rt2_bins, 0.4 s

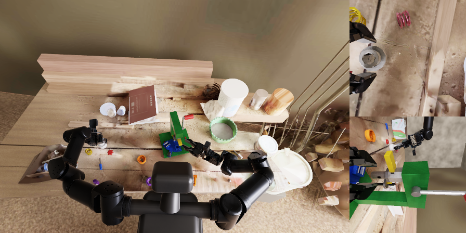R 433 -75 159, 48 88 -4, 88 -48 0, 33. L 462 523 53, 25 6 -97, 20 -98 -1, 61. Camera -110 -7 1276, 56 0 -83, 4 -100 2

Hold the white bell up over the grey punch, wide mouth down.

0 128 128 128 128 128 128 174 128 128 126 128 128 128 206
